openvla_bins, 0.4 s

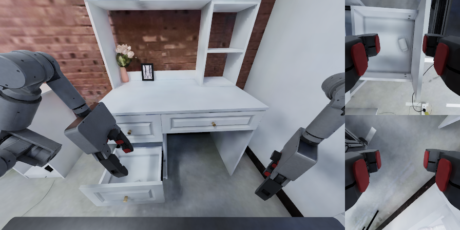R 430 319 521, -2 83 56, 74 -37 56, 106. L -226 221 546, 26 79 55, 5 56 -83, 106. Base. Camera 317, -1 -83 -56

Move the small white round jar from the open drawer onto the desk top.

128 128 128 128 128 128 255 128 128 128 128 128 128 255 135 126 128
